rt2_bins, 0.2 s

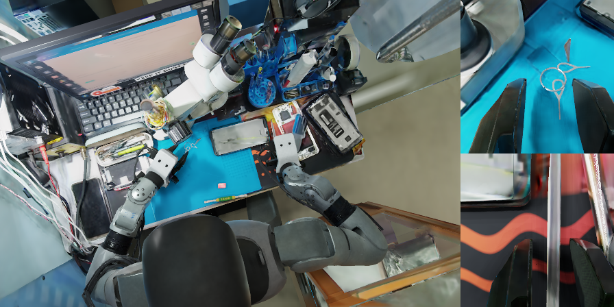R 152 -206 9, 50 -3 -87, -9 -100 -2, 22. L 229 50 30, 49 -66 -56, -80 -59 0, 28. Camera 161 -55 851, 3 -3 -100, -28 -96 2

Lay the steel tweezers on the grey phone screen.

0 129 129 129 129 127 128 187 128 128 128 128 128 128 168
